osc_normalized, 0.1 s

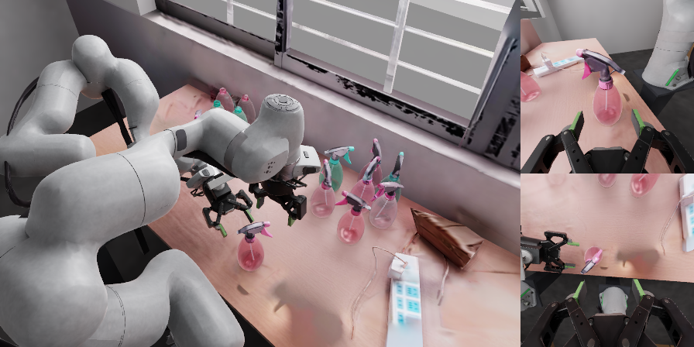R 311 -248 278, 0 0 -100, 13 -99 0, 87. L 297 -123 102, -21 -91 -34, -97 23 0, 88. Camera -140 -617 1049, 50 47 -73, 69 -73 0

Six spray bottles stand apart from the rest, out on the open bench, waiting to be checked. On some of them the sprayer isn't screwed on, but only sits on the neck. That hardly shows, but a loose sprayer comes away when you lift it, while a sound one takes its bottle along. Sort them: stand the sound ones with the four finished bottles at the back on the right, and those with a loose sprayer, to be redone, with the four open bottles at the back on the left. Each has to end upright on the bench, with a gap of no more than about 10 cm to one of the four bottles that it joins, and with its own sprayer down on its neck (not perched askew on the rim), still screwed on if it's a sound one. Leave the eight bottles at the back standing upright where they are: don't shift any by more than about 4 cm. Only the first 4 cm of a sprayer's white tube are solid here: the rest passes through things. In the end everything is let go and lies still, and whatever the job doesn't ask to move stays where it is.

[0.000, 0.000, 0.000, 0.000, 0.000, 0.000, -1.00, -0.017, -0.069, -0.023, -0.003, -0.001, -0.002, -1.00]
